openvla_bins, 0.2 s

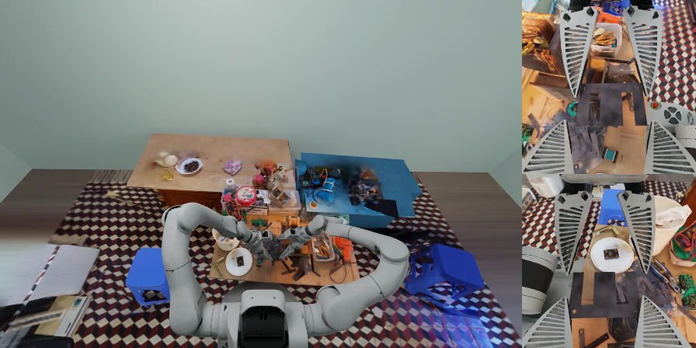R 111 435 1208, -58 58 57, -10 -75 65, 100. L 48 437 1205, 48 52 71, 11 77 -63, 113. Camera 1460, 2 -65 -76

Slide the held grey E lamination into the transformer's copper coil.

151 126 126 128 127 125 204 117 125 124 128 128 128 243
